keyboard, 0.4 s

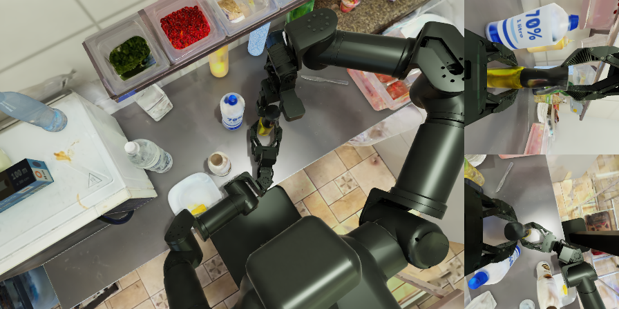R 137 793 277, 6 98 -16, -95 1 -30, 51. L 138 922 286, 9 17 98, 100 0 -9, 60. Camera 1006, 0 99 16, 100 0 0

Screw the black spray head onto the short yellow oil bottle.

R> d1 f1 s1 e24 x11 L> x5
